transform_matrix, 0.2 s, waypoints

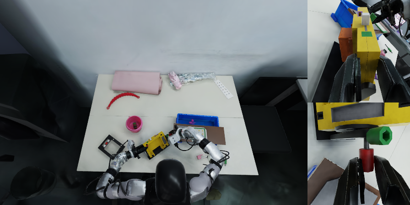R 324 -40 120, 16 56 -81, 69 52 50, 17. L 235 122 125, 50 -85 -14, -64 -47 61, 21. Camera 15 51 1146, 47 3 -88, 4 -100 -1
right matrix: -0.705 0.692 0.156 0.324 0.639 0.524 0.563 -0.040 0.308 0.496 -0.812 0.120; gripper: 0.017
left matrix: 0.583 -0.638 0.503 0.235 0.218 -0.474 -0.853 0.122 0.783 0.607 -0.137 0.125; gripper: 0.021

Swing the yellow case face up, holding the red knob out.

right matrix: -0.706 0.691 0.156 0.324 0.638 0.525 0.563 -0.040 0.307 0.497 -0.812 0.120; gripper: 0.000
left matrix: 0.706 -0.520 0.481 0.238 0.298 -0.398 -0.867 0.127 0.643 0.756 -0.126 0.118; gripper: 0.010
